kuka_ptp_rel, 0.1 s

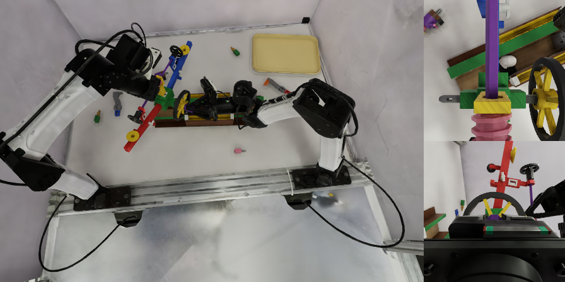R joints 50 114 53 60 -40 90, 244 51 186, 1 100 -1, 2 1 100, 20. L joints -44 91 98 -70 -4 -15, 275 151 270, 37 -26 -89, -48 -87 5, 18. Camera -145 5 885, 36 -2 -93, -9 -100 -2

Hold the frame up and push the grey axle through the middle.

R: PTP_REL {A1 0.06, A2 0.32, A3 0.50, A4 -0.17, A5 0.05, A6 0.00}
R: GRIP(0.0)
L: GRIP(0.0)
